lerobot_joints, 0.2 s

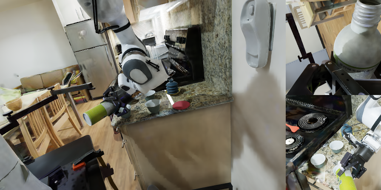R joints -8 34 24 -125 40 110 131, 317 288 100, -67 60 -44, 15 -47 -87, 64. Camera 229 -386 393, 36 85 -38, 85 -47 -23
{"j1.pos": -8.0, "j2.pos": 34.4, "j3.pos": 23.8, "j4.pos": -125.4, "j5.pos": 40.0, "j6.pos": 109.7, "j7.pos": 130.9, "grip.pos": 73}

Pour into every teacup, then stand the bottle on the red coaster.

{"j1.pos": -8.0, "j2.pos": 33.8, "j3.pos": 23.8, "j4.pos": -125.8, "j5.pos": 40.1, "j6.pos": 109.7, "j7.pos": 130.7, "grip.pos": 27}
